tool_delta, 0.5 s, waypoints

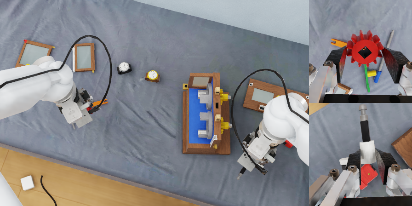R 274 1316 265, -9 98 -16, -75 4 66, 20. L -215 1326 423, 11 99 7, -86 13 -49, 48. Camera 1417, 0 95 32, 100 0 0

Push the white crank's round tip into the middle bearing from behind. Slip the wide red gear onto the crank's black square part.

R536602342464510516480 L539422423565497514456
